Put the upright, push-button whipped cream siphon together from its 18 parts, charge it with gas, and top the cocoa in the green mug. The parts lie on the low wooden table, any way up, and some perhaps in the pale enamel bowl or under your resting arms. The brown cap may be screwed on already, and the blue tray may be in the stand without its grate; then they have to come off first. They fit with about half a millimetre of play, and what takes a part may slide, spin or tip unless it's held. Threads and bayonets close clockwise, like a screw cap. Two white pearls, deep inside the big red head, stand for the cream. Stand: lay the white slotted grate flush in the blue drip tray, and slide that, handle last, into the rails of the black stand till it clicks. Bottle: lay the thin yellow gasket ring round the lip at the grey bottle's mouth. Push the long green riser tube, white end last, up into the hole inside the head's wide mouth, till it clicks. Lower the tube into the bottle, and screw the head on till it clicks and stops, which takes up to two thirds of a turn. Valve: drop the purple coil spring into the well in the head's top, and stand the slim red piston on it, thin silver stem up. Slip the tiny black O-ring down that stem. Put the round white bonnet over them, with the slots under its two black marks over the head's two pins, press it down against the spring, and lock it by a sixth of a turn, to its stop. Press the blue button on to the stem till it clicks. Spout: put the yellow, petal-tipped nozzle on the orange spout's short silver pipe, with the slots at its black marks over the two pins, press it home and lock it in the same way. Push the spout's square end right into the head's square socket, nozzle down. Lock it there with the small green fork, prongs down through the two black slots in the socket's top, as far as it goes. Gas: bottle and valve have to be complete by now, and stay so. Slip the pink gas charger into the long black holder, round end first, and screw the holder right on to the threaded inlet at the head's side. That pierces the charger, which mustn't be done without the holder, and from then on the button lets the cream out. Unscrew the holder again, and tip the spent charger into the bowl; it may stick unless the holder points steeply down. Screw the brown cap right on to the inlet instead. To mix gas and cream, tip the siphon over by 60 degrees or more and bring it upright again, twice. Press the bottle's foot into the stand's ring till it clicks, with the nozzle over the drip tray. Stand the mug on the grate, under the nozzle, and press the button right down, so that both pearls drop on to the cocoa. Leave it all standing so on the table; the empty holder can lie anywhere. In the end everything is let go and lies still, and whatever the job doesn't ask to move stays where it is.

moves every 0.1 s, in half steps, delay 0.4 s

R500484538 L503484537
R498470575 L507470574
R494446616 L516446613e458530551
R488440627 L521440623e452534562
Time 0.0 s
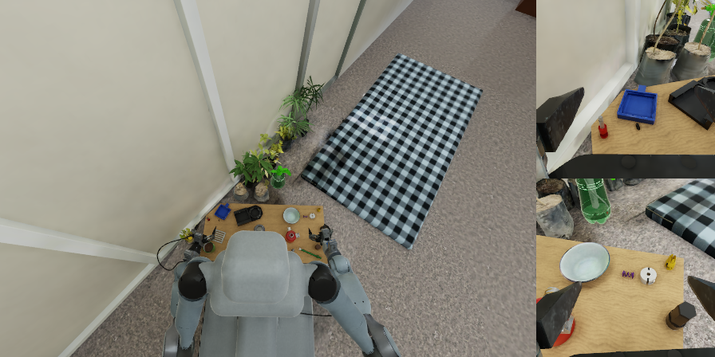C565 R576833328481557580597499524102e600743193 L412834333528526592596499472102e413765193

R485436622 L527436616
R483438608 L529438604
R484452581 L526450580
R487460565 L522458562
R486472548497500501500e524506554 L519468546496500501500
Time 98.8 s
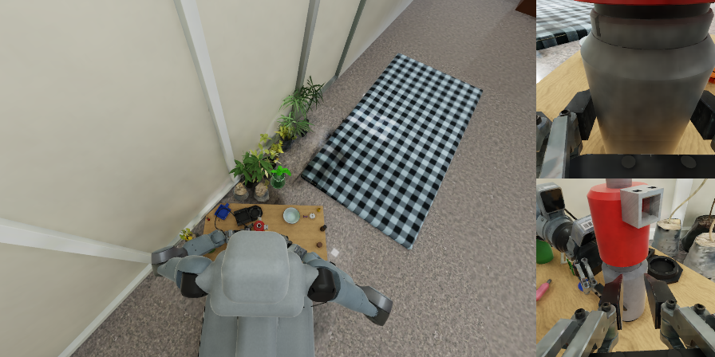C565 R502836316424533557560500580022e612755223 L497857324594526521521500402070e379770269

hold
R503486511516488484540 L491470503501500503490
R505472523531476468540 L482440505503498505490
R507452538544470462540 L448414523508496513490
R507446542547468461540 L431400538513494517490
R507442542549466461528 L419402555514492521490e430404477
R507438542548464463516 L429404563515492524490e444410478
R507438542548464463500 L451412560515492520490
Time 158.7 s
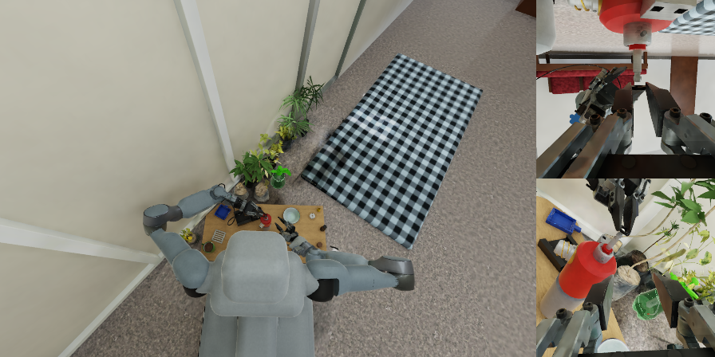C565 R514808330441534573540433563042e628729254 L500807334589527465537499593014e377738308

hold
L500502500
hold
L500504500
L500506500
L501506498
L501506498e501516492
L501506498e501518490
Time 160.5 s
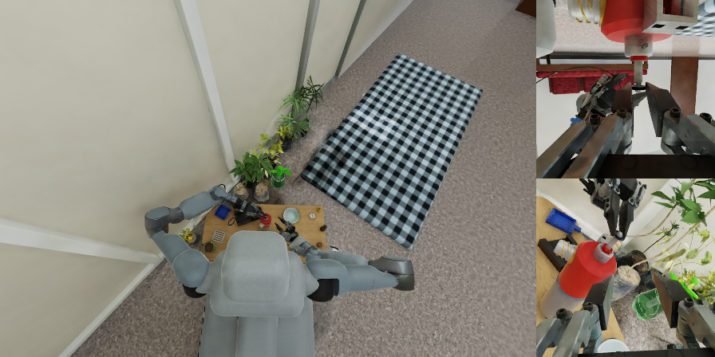C565 R514808330441534573540433563042e628729254 L500810334590527464537500593019e378742307

hold
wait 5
R530524510491498501511 L478492510
R560548517482494503511 L454486519
R596566536479494501508 L449484527
R606574541475492500500 L461488523
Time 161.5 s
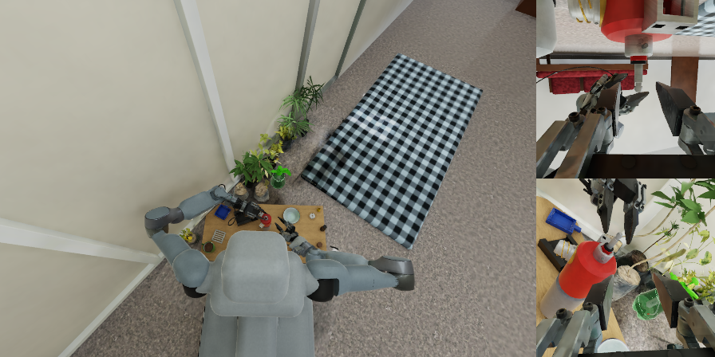C565 R514808330441534573540433563042e629727254 L500810334590527464537500593035e377741306

R614578544473492498500 L489494509e496508488
R613576546475494500500 L508500502e501516490
R613578546473494500500 L521504492
R616580544473494498500 L530506487
R615578548473496498500 L520502490
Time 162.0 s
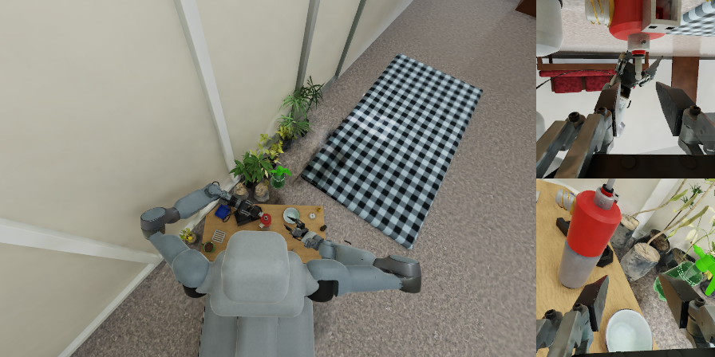C565 R533825333434547559537452580052e630722253 L491807337589527464537500593035e376740305

R615580546472496497500 L508500494
R613578546472496495500e480564536
R617578549474498496500e472572541
R608572544476500496500
R601568537477500494500 Le499512491
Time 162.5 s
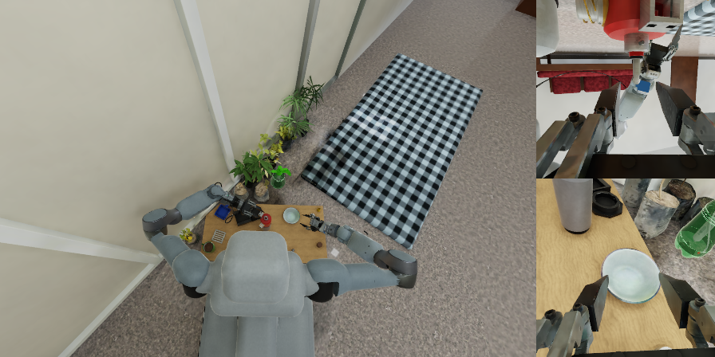C565 R559846340430560539532477592052e628728259 L496808336590527464537499593035e376742304

R579548534483500494500 Le499512489
R563538531487500496500
R536520520494500498500
R515506513
R503498505
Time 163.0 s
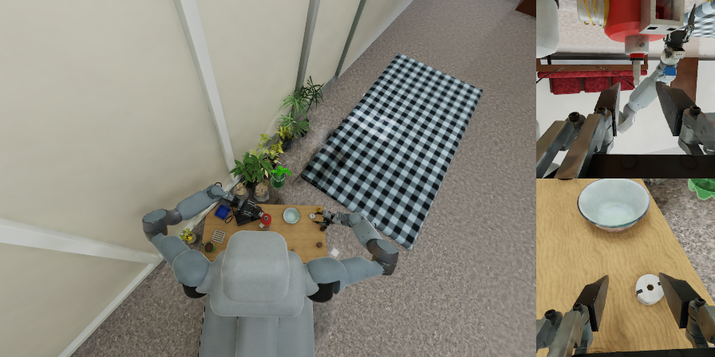C565 R582863347431569522528498596052e621742270 L496809336590527465537500593035e376743304

R499496504
R499498504
R499498504
R497498503
R497498503
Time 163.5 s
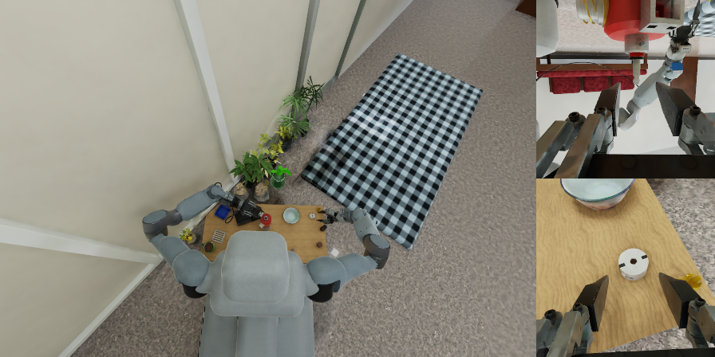C565 R586866349432570520528500596052e617747275 L496808336590527465537500593035e376744303

R497496503
R497496503
R497498503
R496498505
R496498505
R487510508
R478520510
R474522508
R484518503
R489514503
R489514503
R487514502
R487514500
R487512500
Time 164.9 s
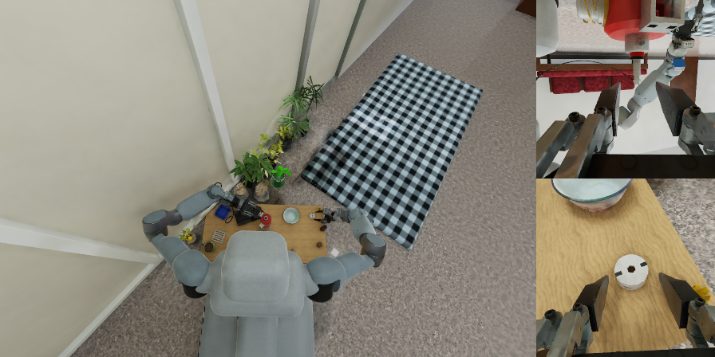C565 R582869351432570521529500596052e615750277 L496808336590527465537500593035e376744303

R487512502e491516495
R489508501e494516494
R494500504499502502460
R499498502500500500460
R497500501500500500460
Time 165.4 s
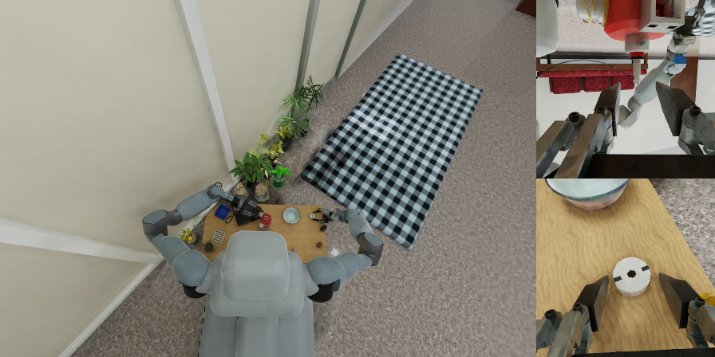C565 R580873352432570520528500596052e614752278 L496808336590527465537500593035e376744303

R497500503500500500464
R497500501500500500464
R497500501500500500464
hold
hold
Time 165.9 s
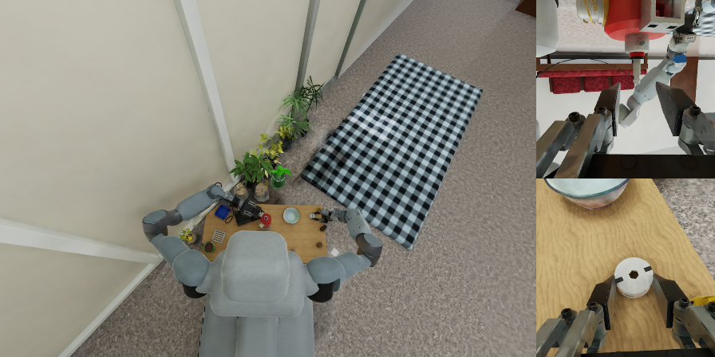C565 R580873352432570520528500596037e614753277 L496808336590527465537500593035e375743303

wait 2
R494464500 L500466500480486508540
R490430499500496500490 L499432497461472515540
R466396495503484499490 L497410497453466516540
R439382495503476499490 L500408494448464517526
R419376490503474499490 L501418490447464514514
R416380487503474499490 L500426487448464512506
R410384485502472501490e517464480 L498440487446464510500
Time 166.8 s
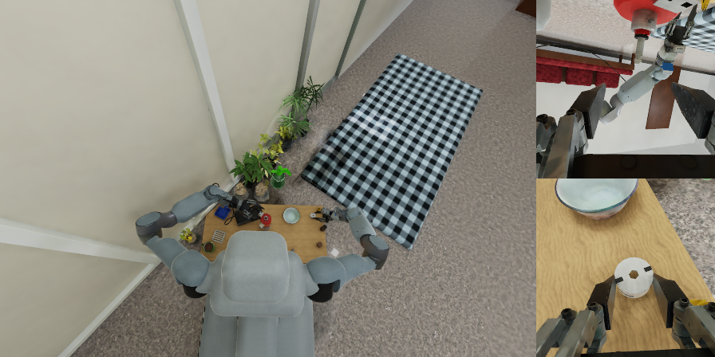C565 R579862351433572517526501597037e618746273 L495798336592528474519526595076e370738298

R408388485502474501490e510476489 L498444487447464508500
R404392485502476501490 L496460486448462506500
R403398481502474501490 L497468482446462505500e476480446
R396402483504472501490 L495480482444462503500e481482449
R397408481502472501490 L497484482446462499500
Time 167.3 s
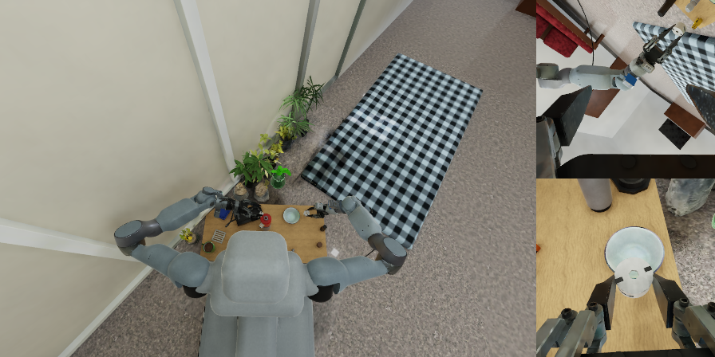C565 R559835347432573503504500600036e625734269 L495781335595530492484570570089e360728286

R391416479502472501490 L495498484444462496500
R393422480503472503490 L495506482446462493500
R408440480501474503490 L495520482444462492500
R423454485501478503490 L495526482442462490500
R442470490501484503490 L495534482446462486500
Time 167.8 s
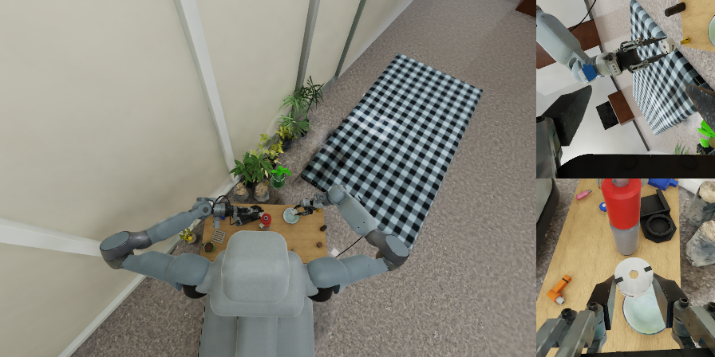C565 R535813341434574487482501598036e624732274 L494776333594531512468593518089e355723275

R457480490500486500490 L494542481446462486500
R459488489500486500490 L494550481444462484500
R453488489499486502490 L495554484446460480500
R454494487499486502490 L495566484445460476500
R456496488499484502490 L497574482447462474500
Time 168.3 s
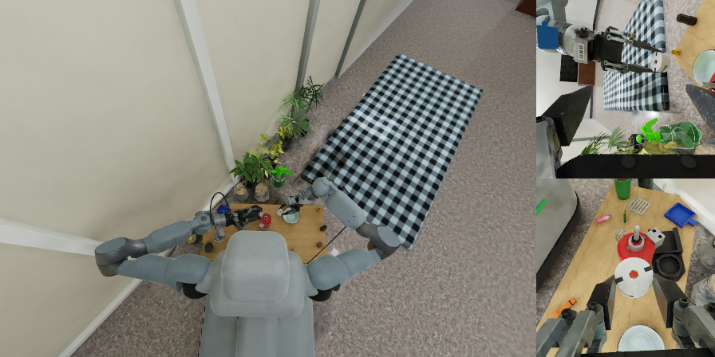C565 R517803338435573476466500594036e619735284 L493782331591530530482591462089e354721270

R459502489499484502490e477494543 L494586485447462474500
R463506492499486502490e477490543 L494592485448464472500e517566493
R463516490497484501490 L492600487451464469500e521576486
R458522488497480503490 L490604492452460467500
R475518494499488502490 L490610492454462468500
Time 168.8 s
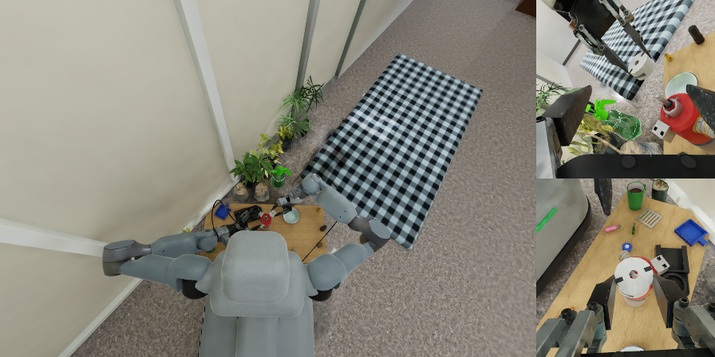C565 R505801335437571468454499589036e613738293 L492796329583528547522562425089e356730269

R496508501e498482514 L492610491456466467500
R506502502e505472510 L492598491466474474500
R506502500 L494582494475478481500
L492546498486488491500e516530482
L495520496e504510487
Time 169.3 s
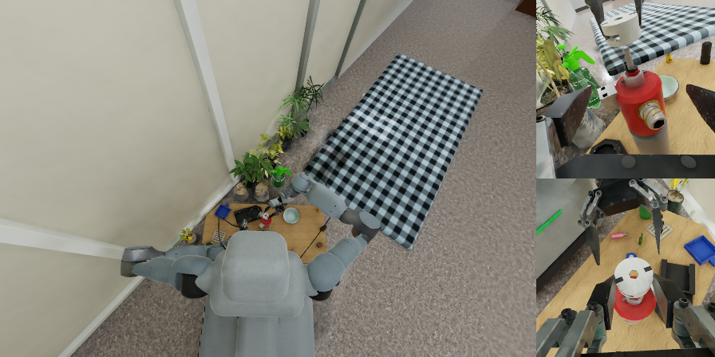C565 R497804333439570461445498583036e608739301 L492819327574525562561515422089e362747268

L494506504
L496506501
L496506501
L496504501
L496504499
